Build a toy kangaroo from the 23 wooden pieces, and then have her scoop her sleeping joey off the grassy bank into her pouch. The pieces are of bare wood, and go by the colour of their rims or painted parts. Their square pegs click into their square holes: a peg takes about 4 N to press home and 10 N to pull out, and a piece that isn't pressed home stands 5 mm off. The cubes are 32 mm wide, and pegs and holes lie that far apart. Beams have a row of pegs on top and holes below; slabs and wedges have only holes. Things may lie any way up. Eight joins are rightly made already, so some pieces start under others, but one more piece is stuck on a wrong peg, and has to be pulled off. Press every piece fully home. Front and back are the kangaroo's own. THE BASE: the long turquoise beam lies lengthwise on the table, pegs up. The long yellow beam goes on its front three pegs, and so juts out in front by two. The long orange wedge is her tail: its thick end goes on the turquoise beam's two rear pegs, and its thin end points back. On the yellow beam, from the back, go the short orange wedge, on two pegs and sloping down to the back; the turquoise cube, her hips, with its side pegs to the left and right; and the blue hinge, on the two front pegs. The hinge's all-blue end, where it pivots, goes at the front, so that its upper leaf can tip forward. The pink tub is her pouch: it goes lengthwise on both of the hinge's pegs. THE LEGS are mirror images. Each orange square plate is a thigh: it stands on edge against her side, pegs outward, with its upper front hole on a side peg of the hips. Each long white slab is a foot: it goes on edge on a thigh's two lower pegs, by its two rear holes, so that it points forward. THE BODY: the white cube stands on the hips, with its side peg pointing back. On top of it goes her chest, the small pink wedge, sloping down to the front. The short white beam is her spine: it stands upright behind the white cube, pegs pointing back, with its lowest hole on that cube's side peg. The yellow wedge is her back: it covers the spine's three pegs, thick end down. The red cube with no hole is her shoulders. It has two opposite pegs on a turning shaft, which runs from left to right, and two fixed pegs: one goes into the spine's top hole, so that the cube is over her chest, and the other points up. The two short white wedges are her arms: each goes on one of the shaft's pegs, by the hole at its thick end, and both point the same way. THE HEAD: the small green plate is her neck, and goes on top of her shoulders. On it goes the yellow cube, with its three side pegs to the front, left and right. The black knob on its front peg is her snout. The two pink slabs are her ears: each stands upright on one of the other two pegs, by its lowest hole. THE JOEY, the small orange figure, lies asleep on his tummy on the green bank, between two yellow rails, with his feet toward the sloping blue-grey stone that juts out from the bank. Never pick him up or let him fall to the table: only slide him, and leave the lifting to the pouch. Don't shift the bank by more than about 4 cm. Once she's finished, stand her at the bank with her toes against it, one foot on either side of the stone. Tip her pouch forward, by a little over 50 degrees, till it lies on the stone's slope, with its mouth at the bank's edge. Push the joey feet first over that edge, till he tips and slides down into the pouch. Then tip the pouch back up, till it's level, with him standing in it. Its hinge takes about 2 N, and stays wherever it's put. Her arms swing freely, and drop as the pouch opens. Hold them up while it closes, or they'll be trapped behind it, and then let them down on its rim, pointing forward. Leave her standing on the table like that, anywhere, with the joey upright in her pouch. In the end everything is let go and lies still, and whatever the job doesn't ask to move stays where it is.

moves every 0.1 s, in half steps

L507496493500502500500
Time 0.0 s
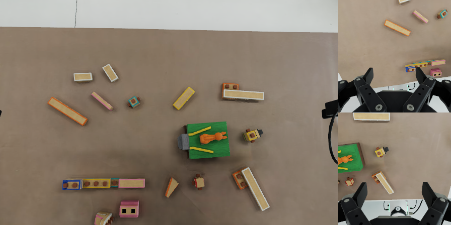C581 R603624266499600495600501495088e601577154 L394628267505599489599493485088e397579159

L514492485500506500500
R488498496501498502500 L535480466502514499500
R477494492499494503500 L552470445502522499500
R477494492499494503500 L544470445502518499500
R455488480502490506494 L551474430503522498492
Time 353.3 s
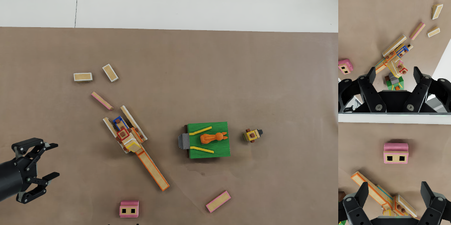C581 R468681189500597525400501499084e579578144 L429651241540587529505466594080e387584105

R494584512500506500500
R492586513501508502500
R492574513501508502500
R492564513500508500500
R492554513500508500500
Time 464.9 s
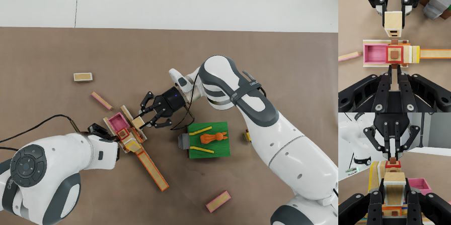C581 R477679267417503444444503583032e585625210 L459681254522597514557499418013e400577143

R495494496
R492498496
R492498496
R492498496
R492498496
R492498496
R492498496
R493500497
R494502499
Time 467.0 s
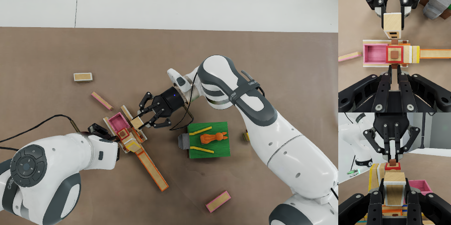C581 R476679267418501443443505582032e585627211 L459681254522597514556499417013e400577143

R498504494
R494504492504502495490
R493504490504502495490
R492504491504502495490
R493502493504504495490
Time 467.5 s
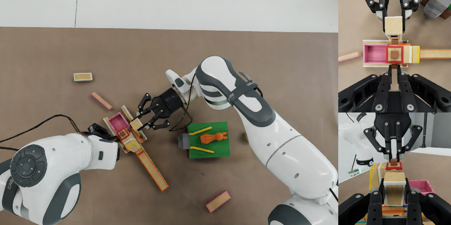C581 R475679266419502442442505581032e584627210 L459681254522597514556499417013e400577143

R494502495504504495490
R497502495504504495490
R498500497504504495490
R498500497502504496490
R499500498502504496490
R499500498502504496490
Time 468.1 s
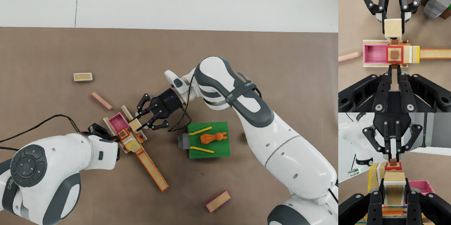C581 R474680266419503442442505581032e584626210 L459681254522597514556499417013e400577143

R501500497502504496490
R501498494
R503498493
R504498495
R503500498
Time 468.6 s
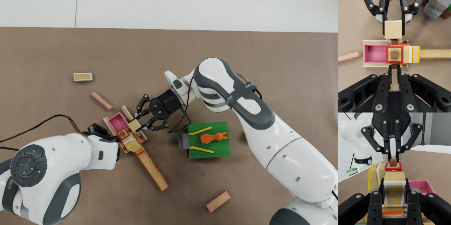C581 R474679265418505443443506582032e584624209 L459681254522597514556499417013e400577143

R506500501
R504502502
R502500503
R502500503
hold
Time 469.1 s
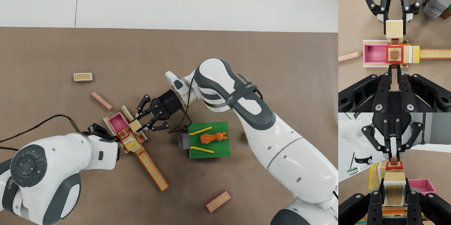C581 R474680265418505443444506582032e584623209 L459681254522597514556499417013e400577143

R499498503
R497496502
R496496501
R496496501
R494496499
R494496499
R492496498
R492496498
R492496498
R492498498
R491498497
R488498496
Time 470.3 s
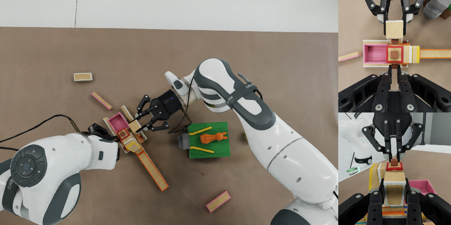C581 R474679265418505443443505582032e584623209 L459681254522597514556499417013e400577143

R487500495
R484500494
R485500493
R487500495
R487500495
R487502495
R487500495
R487500495
R487502495
R487502495
R487504492 L500498500
R489506491 L501498502
R490508490 L501496504
R492512488 L502496506502498499490
R494514487499498498490 L501494509
R495516486 L502494510
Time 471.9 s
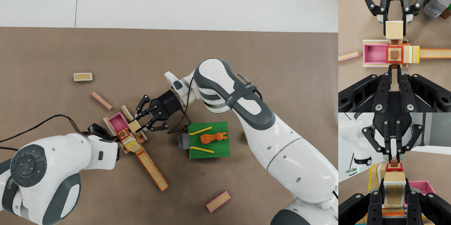C581 R473679264418504443444505582032e584623209 L459681254522597514556499417013e400577143

R496518483 L502492510
R497522482 L502492513
R497522482 L502492513
R497522482 L502492513
R497520482 L502492513
R497520482 L502492513
R497520482 L502492513
R497520482 L502492513
R497520482 L502492513
R497520482 L502492513
R499520481 L502492513
R499520481 L500492514
R498520480499496498490 L500492517
R500520478 L500492517
R500520478 L498490518503496498490
R501522477 L496490519
R500520476 L496490519
R502520474497494499490 L495490521
R502520474498494497490 L495490521
R502520474498494497490 L495490521
R502520474498494497490 L495490521
R502520474498494497490 L495490521
R502520474498494497490 L495490521
R502520474498494497490 L495490521
R502520474498494497490 L495490521
R502520474498494497490 L495490521
R503516483499496498490 L497492517
R505512489 L498494511502498499490
R509506499499498498490 L499496506
R512502506500500500490 L501498502500500500490
R513500508 L502500499
R516498513
R520498518
R523496523501500497490
R525496526
R519496521
R511496512
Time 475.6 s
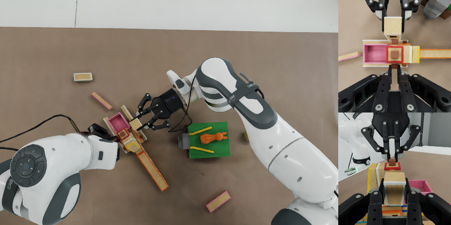C581 R474679266417504444445504583032e585623209 L459681254522597514556499417013e400577143

R510498508
R510498508
R510498508
R510498508
R510498508
R510498508
R509500506
R509500506
R508504504
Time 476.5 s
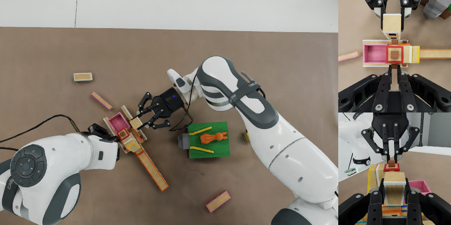C581 R475678267417504444445504583032e585624209 L459681254522597514556499417013e400577143

R506506501
R503508501
R502508499
R500506500
hold
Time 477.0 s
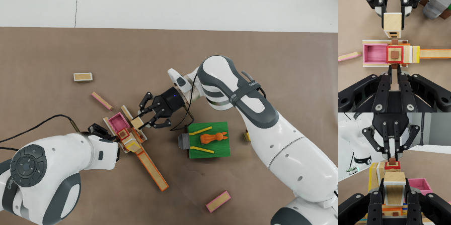C581 R476679267417505444444505583032e585624210 L459681254522597514556499417013e400577143

hold
hold
hold
hold
hold
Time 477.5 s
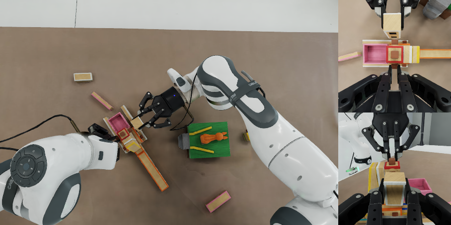C581 R476679267418505443444505582032e585625210 L459681254522597514556499417013e400577143

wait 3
R497500499501498497490
R493500497
R491500497502498496490
R487500495
R487502495
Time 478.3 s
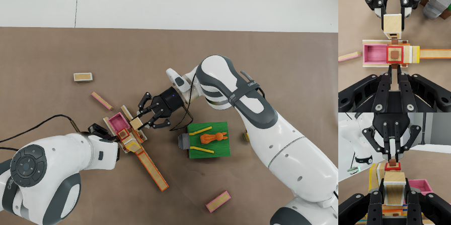C581 R475678266418506443443505582032e584625210 L459681254522597514556499417013e400577143

R487504495
R488504496
R489504498
R492504498
R493504500
